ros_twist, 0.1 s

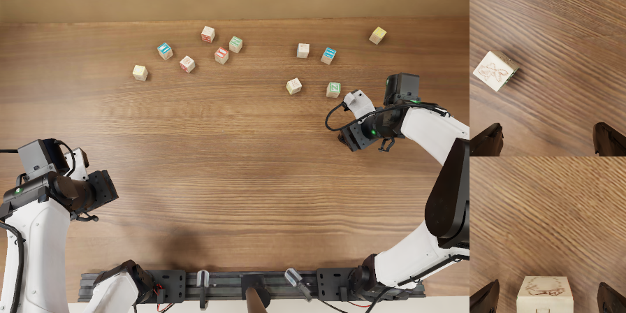R 377 -279 21, 27 18 -95, 53 -85 0, 67. L 202 348 96, 21 10 -97, 45 -89 1, 59. Camera 65 30 786, 31 1 -95, -1 -100 -1

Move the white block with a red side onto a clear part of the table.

right_twist: {linear: {x: 0.006, y: 0.002, z: 0.000}, angular: {x: -0.02, y: -0.01, z: 0.02}}
right_gripper: {position: 0.067}
left_twist: {linear: {x: 0.000, y: -0.003, z: -0.005}, angular: {x: 0.00, y: 0.00, z: 0.00}}
left_gripper: {position: 0.058}
